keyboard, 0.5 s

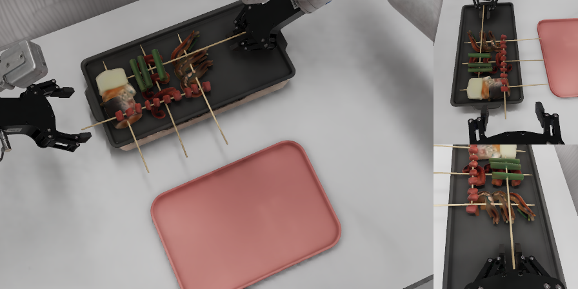R 34 823 457, -72 67 -17, -35 -14 93, 14. L -212 737 286, 66 70 29, 40 0 -91, 70. Camera 913, 0 95 31, 100 0 0

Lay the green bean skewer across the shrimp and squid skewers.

R> d9 r59 s12 z41
